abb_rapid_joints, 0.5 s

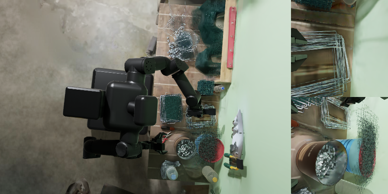R joints 55 -7 -3 -141 -4 27 3, 257 -230 162, 81 10 -58, 12 -99 1, 107. L joints -42 15 -64 -74 100 27 69, 476 13 77, 37 3 -93, 10 -100 0, 21. Camera 47 57 2085, 1 0 -100, 99 11 1
T_ROB_R: MoveAbsJ [55.1,-6.9,-3.1,-141.4,-4.2,26.8,3.4], vmax, fine, tool0;
T_ROB_R: g_MoveTo 106.6;
T_ROB_L: MoveAbsJ [-41.8,14.8,-64.5,-74.3,99.9,27.4,68.9], vmax, fine, tool0;
T_ROB_L: g_MoveTo 20.9;

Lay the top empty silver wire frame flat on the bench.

T_ROB_L: MoveAbsJ [-41.9,14.5,-65.0,-73.1,99.2,27.3,67.7], vmax, fine, tool0;
T_ROB_L: g_MoveTo 20.2;
